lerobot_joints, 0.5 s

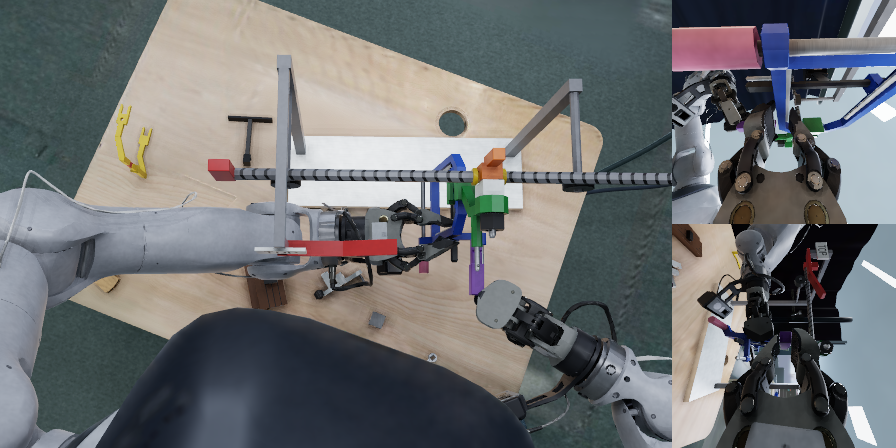R joints -76 -20 43 -99 -124 33 -50, 296 -147 270, 17 99 0, -1 0 100, 15. L joints 47 -65 0 -74 -130 2 -44, 369 -87 217, 38 -91 15, 92 39 1, 14. Camera 193 9 1092, 15 6 -99, 37 -93 0
{"right_j1.pos": -76.0, "right_j2.pos": -20.4, "right_j3.pos": 43.5, "right_j4.pos": -99.2, "right_j5.pos": -123.9, "right_j6.pos": 32.6, "right_j7.pos": -50.1, "right_grip.pos": 13, "left_j1.pos": 46.5, "left_j2.pos": -65.1, "left_j3.pos": -0.4, "left_j4.pos": -73.8, "left_j5.pos": -129.7, "left_j6.pos": 2.4, "left_j7.pos": -43.6, "left_grip.pos": 12}

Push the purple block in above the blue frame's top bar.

{"right_j1.pos": -76.0, "right_j2.pos": -20.4, "right_j3.pos": 43.5, "right_j4.pos": -99.2, "right_j5.pos": -123.9, "right_j6.pos": 32.6, "right_j7.pos": -50.1, "right_grip.pos": 0, "left_j1.pos": 46.9, "left_j2.pos": -68.2, "left_j3.pos": -0.2, "left_j4.pos": -68.9, "left_j5.pos": -129.5, "left_j6.pos": 3.5, "left_j7.pos": -46.3, "left_grip.pos": 0}
